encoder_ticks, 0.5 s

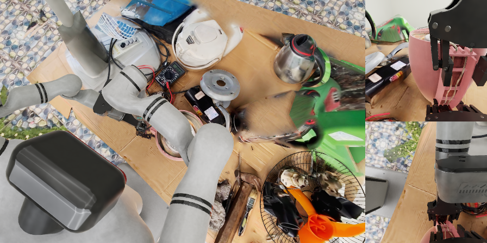R joints 89 116 -131 -66 -110 -90 157, 259 48 164, 0 -1 -100, 97 25 0, 36. L joints -9 -101 127 68 68 43 -78, 264 36 69, 20 -81 -55, -97 -24 1, 42. Camera 158 -155 960, 20 14 -97, 57 -83 0
3060,3363,563,1299,794,1024,3835,36,1943,897,3497,2824,2827,2540,1165,42

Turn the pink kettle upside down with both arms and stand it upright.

3065,3358,534,1309,808,1041,3837,0,1945,878,3484,2790,2814,2555,1207,0
